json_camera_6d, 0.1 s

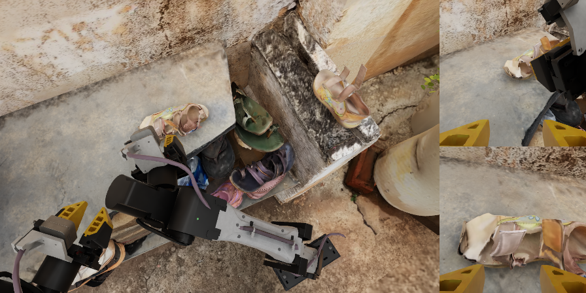R -131 -6 616, -19 -71 68, 92 -37 -12, 35. L -236 119 518, 27 -80 53, 96 24 -12, 35. Camera 650, -2 -36 -93
{"right": {"position": [-0.131, -0.006, 0.616], "rotation": [-0.337, -0.605, -0.721, 0.922, -0.368, -0.122], "gripper": 0.035}, "left": {"position": [-0.236, 0.119, 0.518], "rotation": [0.032, -0.542, -0.840, 0.962, 0.243, -0.121], "gripper": 0.035}}

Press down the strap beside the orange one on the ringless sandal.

{"right": {"position": [-0.129, -0.026, 0.612], "rotation": [-0.375, -0.551, -0.745, 0.919, -0.323, -0.225], "gripper": 0.036}, "left": {"position": [-0.236, 0.119, 0.518], "rotation": [0.032, -0.542, -0.840, 0.962, 0.243, -0.121], "gripper": 0.034}}
